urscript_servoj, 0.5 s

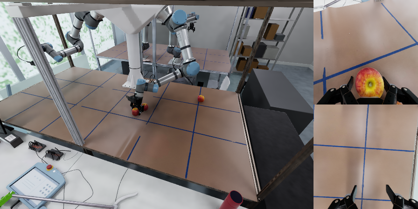R joints 90 -97 98 -90 131 -4, 442 -835 209, 0 -5 -100, 8 -100 5, 87. L joints -38 -115 -84 -125 -102 -46, 555 249 20, 31 -11 -94, -36 -93 -1, 88. Camera 1492 742 899, -77 -24 -60, -30 95 1
servoj([1.5737, -1.6882, 1.7182, -1.5745, 2.2902, -0.0665]) # right
rq_move(1) # right
servoj([-0.6596, -2.0132, -1.4695, -2.1743, -1.7764, -0.8090]) # left
rq_move(0) # left

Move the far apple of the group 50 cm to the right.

servoj([-0.6546, -2.0183, -1.4519, -2.1893, -1.7722, -0.8123]) # left
